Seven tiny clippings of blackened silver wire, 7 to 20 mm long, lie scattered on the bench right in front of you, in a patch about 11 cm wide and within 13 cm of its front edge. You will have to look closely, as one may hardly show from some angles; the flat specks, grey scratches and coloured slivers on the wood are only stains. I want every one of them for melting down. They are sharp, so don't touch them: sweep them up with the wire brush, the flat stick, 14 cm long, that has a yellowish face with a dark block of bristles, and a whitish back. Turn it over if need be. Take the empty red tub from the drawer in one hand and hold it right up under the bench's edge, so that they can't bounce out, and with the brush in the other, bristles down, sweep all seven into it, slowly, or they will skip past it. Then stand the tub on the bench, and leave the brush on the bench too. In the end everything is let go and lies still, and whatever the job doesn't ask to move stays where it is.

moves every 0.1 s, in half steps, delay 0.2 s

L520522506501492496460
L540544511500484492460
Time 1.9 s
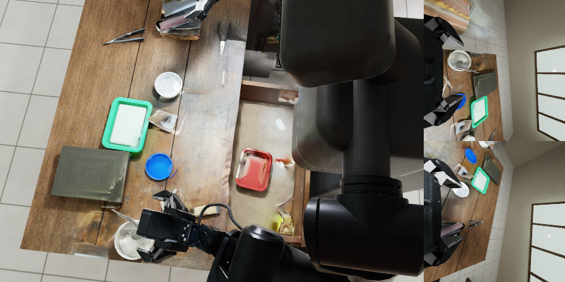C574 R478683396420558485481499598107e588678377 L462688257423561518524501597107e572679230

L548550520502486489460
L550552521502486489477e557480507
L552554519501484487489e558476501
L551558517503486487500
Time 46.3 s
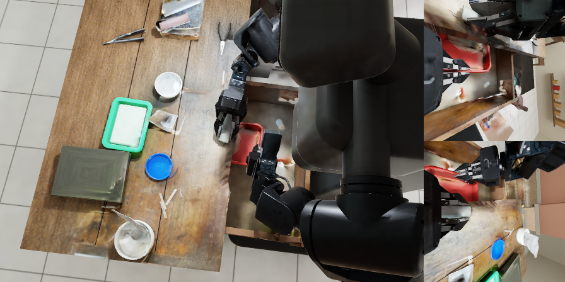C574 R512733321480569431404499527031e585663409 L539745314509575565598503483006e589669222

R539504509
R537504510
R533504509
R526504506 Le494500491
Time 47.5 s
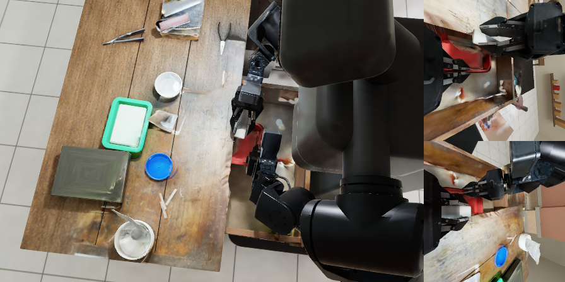C574 R522731324482570431404501527031e590657414 L539745314509575565598503483006e588669221

R498494500
R498496500
R500496500
R500496500
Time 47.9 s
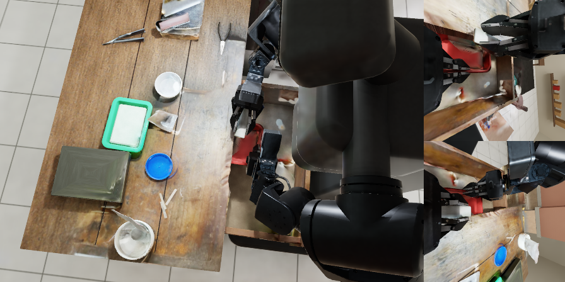C574 R522730324481570431404501527031e590657414 L539745314509575565598503483006e588669221

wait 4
R474500484 L500502500
R448500469 L500506500
R443498466 L500506500
R441498467 L501504496
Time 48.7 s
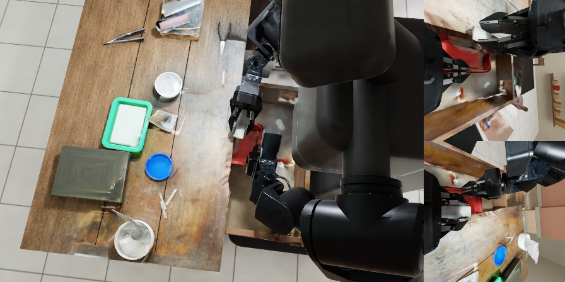C574 R518730321482570431404501527031e588660411 L538745314508575565599504483006e588669221

R437502466 L501502494
R443498468 L500502492
R457506475 L498502490
R467516481 L495502487
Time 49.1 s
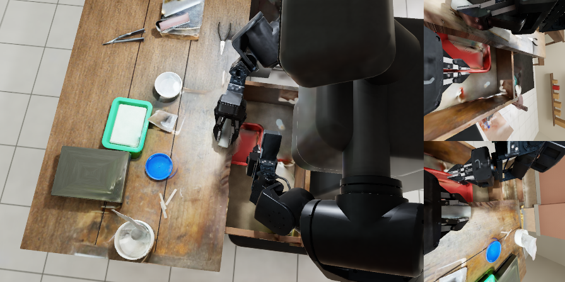C574 R507730315481570431404501527031e581668405 L539745313509575565598503483006e587669220

R481518488 L493498489
R493514496 L494494493
R510510500 L497496497
R517506502 L497500495
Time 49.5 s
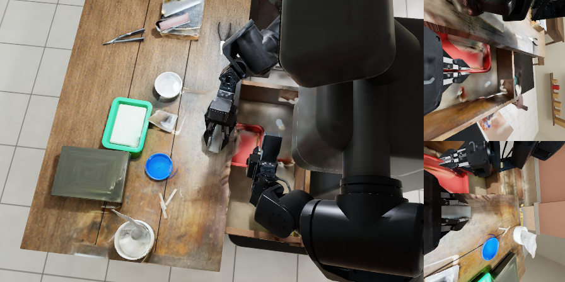C574 R503733313481570431404500527031e577671402 L539745312509575566598503483006e587668220

R528506506 L495502495
R535504508 L495502495
R537506510 L495502495
R537506510 L495502495
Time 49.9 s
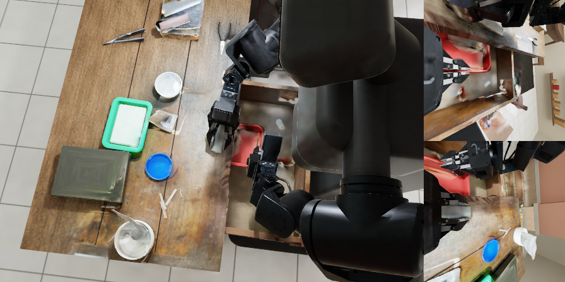C574 R507733313481569431404500527031e580669403 L539744312509575565598503483006e588668219

R537506510 L497500497
R537506510
R535506510
R535506510
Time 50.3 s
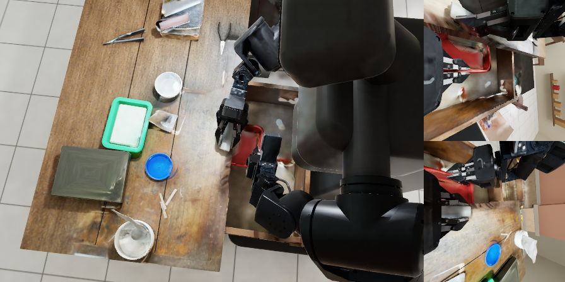C574 R513733315480569430404500527031e584666405 L539745312509575565598503483006e588668219

R535506508
R533506509
R524506507
R516500507e516494500
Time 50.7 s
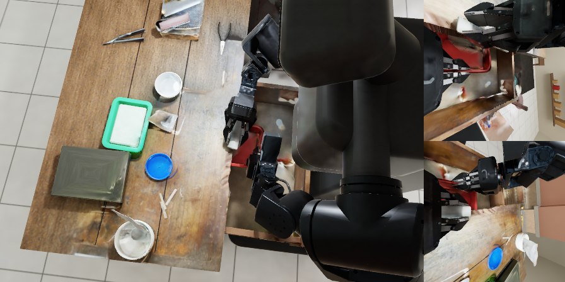C574 R518733316481569430404500527031e587664407 L539745312509575565598503483006e588668219

R509494504e512496499
R506490501
R504490499
R504492501
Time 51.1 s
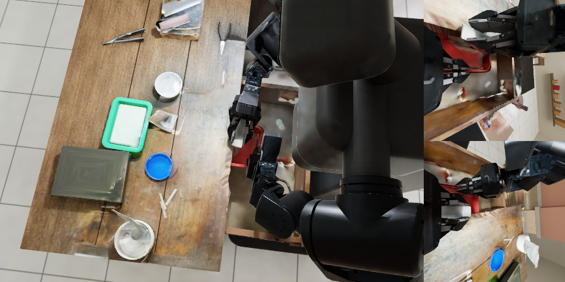C574 R520732317481570431404500527031e589662408 L539745312509575565598503483006e588668219

R504492501
R502492501
R502496501
hold
